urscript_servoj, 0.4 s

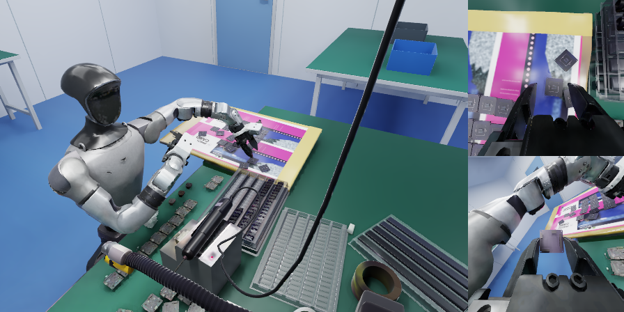R joints -57 7 39 -5 80 59 8, 90 208 205, -45 89 -9, 75 32 -58, 37. L joints -13 95 -16 34 -69 37 -32, 253 444 86, 55 9 -83, 5 -100 -8, 49. Camera 641 -440 729, -39 72 -57, 88 47 0
servoj([-0.9910, 0.1185, 0.6861, -0.0855, 1.3990, 1.0336, 0.1350]) # right
rq_move(138) # right
servoj([-0.2303, 1.6584, -0.2850, 0.5881, -1.2049, 0.6522, -0.5596]) # left
rq_move(103) # left

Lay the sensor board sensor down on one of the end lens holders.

servoj([-1.2258, 0.1197, 1.1065, -0.0821, 1.1425, 1.1512, -0.0634]) # right
rq_move(173) # right
rq_move(100) # left
